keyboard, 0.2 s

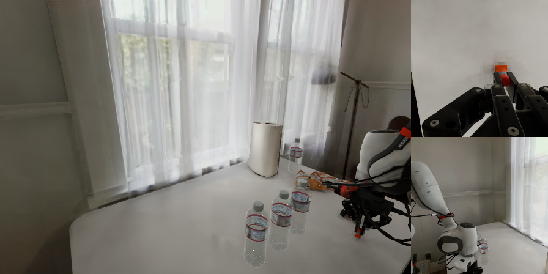R 514 504 553, 0 100 -1, -55 1 83, 12. Camera 536, 0 29 96, 100 1 0

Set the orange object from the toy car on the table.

> x12
